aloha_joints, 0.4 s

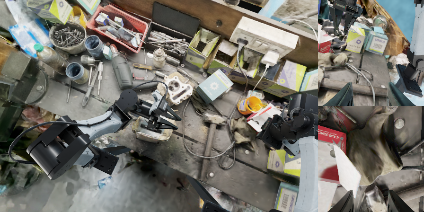R joints 6 114 105 -83 -2 107, 369 -264 146, -3 3 -100, -98 18 3, 35. L joints -20 95 31 64 69 -21, 264 48 190, 2 -100 0, -93 -2 36, 34. Camera 184 74 844, 17 8 -98, 42 -91 0
[-0.348, 1.657, 0.534, 1.112, 1.200, -0.359, 0.35, 0.112, 1.987, 1.839, -1.449, -0.032, 1.860, 0.36]

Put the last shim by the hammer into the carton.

[-0.348, 1.657, 0.534, 1.112, 1.200, -0.359, 0.36, 0.177, 1.767, 1.570, -1.382, -0.028, 1.815, 0.36]
